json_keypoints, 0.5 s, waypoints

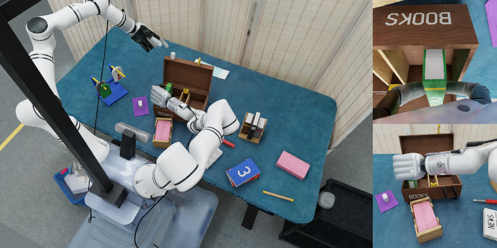R 448 83 112, 63 8 -77, -12 99 0, 21, tips -2 96 119, -15 116 149, -15 87 76, -34 78 72, -51 80 66. L 520 114 358, 1 -99 -15, 68 12 -72, 95, tips 6 67 144, 16 153 150, 21 87 84, 37 78 73, 54 80 67. Camera -237 -341 1155, 48 22 -85, 42 -91 1
{"right": {"points": [372.0, 73.9, 204.3, 450.5, 62.6, 111.9, 445.6, 103.5, 111.9], "thumb": [-1.8, 96.2, 118.9], "index": [-14.6, 115.7, 149.1], "middle": [-15.4, 86.7, 76.4], "ring": [-34.2, 78.5, 72.5], "little": [-51.5, 80.4, 66.3]}, "left": {"points": [517.9, 233.0, 375.3, 558.6, 121.0, 316.2, 480.5, 107.7, 399.4], "thumb": [6.2, 67.1, 144.1], "index": [16.4, 152.5, 150.0], "middle": [21.2, 86.7, 83.8], "ring": [37.0, 77.7, 72.6], "little": [54.3, 79.9, 67.2]}}

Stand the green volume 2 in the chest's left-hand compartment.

{"right": {"points": [371.9, 73.1, 199.9, 449.6, 72.2, 107.9, 447.2, 92.0, 107.9], "thumb": [-1.8, 96.1, 119.1], "ring": [-34.2, 78.5, 72.4]}, "left": {"points": [517.9, 233.0, 375.4, 560.4, 121.3, 314.4, 478.7, 107.3, 401.3], "thumb": [6.2, 67.9, 143.7], "index": [16.6, 151.8, 150.1]}}
